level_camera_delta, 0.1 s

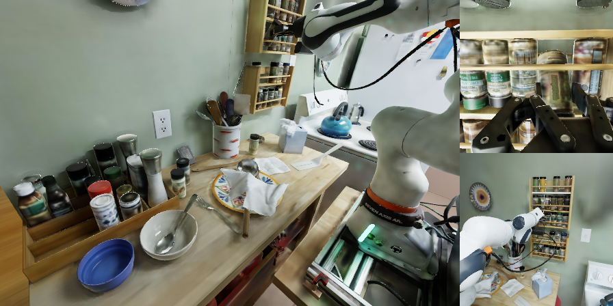R 207 -91 1044, -64 14 76, -76 -1 -65, 47. Camera 469, 3 47 88, 100 -6 0

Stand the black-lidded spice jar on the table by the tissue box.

R504486492504497505460
